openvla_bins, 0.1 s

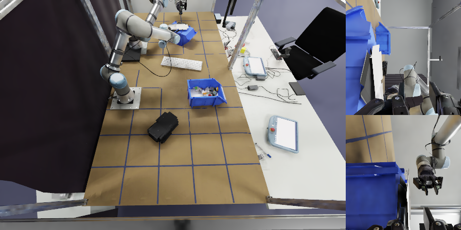R -32 -926 1498, 22 -80 56, 3 -57 -82, 28. L 102 -1203 1585, 16 82 -55, 3 -56 -83, 35. Camera 1018, -1 -49 -87

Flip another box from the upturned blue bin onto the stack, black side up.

129 124 131 128 128 128 82 128 128 128 128 128 128 103
